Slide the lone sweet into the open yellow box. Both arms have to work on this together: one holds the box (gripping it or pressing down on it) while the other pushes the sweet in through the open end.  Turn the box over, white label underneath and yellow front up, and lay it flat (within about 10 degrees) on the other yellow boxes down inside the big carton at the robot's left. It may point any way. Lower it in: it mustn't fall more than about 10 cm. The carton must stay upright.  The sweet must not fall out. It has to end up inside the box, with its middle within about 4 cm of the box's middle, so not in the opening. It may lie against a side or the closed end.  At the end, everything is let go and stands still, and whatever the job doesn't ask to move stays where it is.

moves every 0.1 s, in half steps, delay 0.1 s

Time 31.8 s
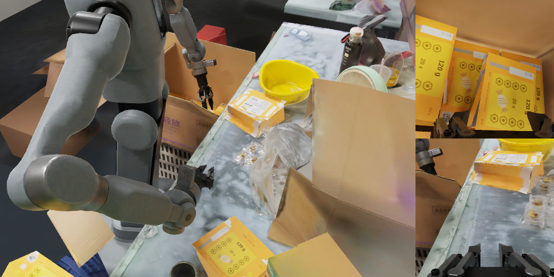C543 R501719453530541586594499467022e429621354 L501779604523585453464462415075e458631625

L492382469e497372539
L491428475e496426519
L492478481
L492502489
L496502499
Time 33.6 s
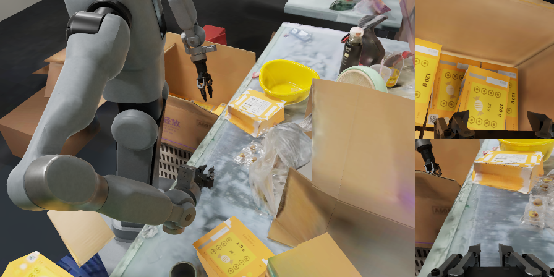C543 R501719453530541586594499467022e429621354 L500764600521585452463462415075e457612631

done
